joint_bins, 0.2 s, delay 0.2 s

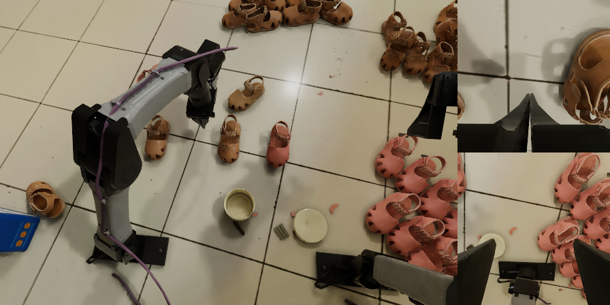R joints -10 85 109 -87 -6 -9, 274 -345 304, 47 3 -88, 2 -100 -2, 86. L joints -24 126 108 -68 -3 -21, 377 138 68, 10 1 -99, -5 -100 -1, 0. Camera 57 0 707, 34 8 -94, 9 -99 -5

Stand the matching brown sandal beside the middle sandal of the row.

128 128 128 128 128 128 254 142 123 123 127 130 144 0
